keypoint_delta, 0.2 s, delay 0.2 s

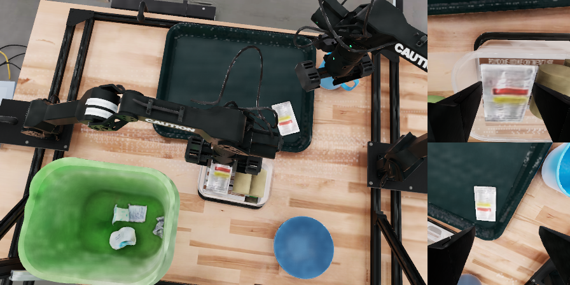R 279 795 351, -11 99 -11, 95 14 28, 74. L 31 866 161, -4 99 -15, 98 1 -19, 54. Camera 953, 1 97 25, 100 -1 0

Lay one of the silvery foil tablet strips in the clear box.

R500500500496499499504500501 L503511499508502499478497505
